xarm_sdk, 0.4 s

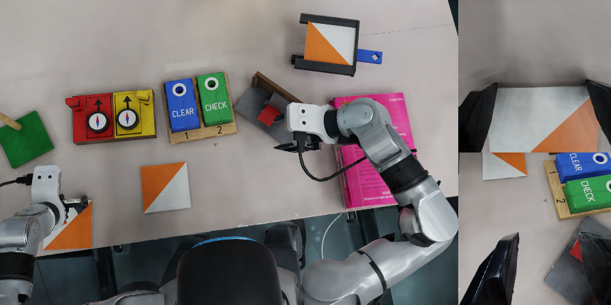R 286 -114 142, 11 75 -65, 99 -12 3, 47. L 223 328 12, 36 -2 -93, -5 -100 0, 73. Camera 81 0 921, 22 -2 -97, -10 -100 0
right.set_servo_cartesian([286.3, -113.6, 142.3, 177.7, -49.1, 84.9])
right.set_gripper_position(476)
left.set_servo_cartesian([222.9, 328.3, 12.1, -180.0, -21.0, -2.7])
left.set_gripper_position(749)

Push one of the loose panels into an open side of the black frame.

right.set_servo_cartesian([286.3, -113.5, 142.3, 177.6, -49.1, 84.9])
right.set_gripper_position(488)
left.set_servo_cartesian([193.7, 326.0, 12.0, -180.3, -19.8, -6.5])
left.set_gripper_position(752)
